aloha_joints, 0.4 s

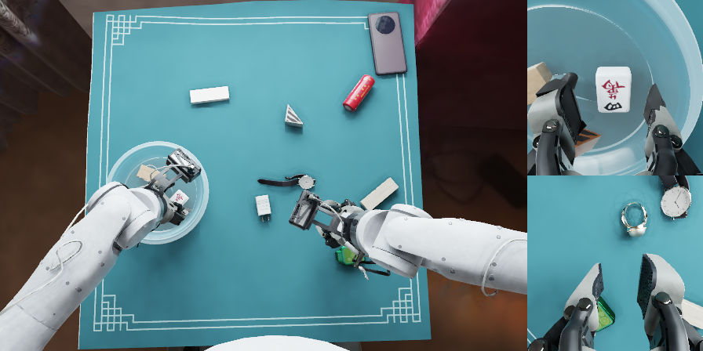R joints -15 -33 -26 -117 -32 11 34, 278 -123 80, 19 38 -91, 89 -45 0, 34. L joints 74 -52 -49 -96 57 -8 -60, 328 203 19, 18 -18 -97, -69 -73 1, 59. Camera 237 11 992, 15 -1 -99, -2 -100 0
[1.296, -0.913, -0.858, -1.672, 0.995, -0.143, -1.055, 0.49, -0.267, -0.583, -0.453, -2.036, -0.554, 0.193, 0.596, 0.28]

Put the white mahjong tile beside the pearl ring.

[1.296, -0.913, -0.858, -1.672, 0.996, -0.143, -1.054, 0.48, -0.299, -0.552, -0.420, -2.068, -0.567, 0.215, 0.615, 0.29]
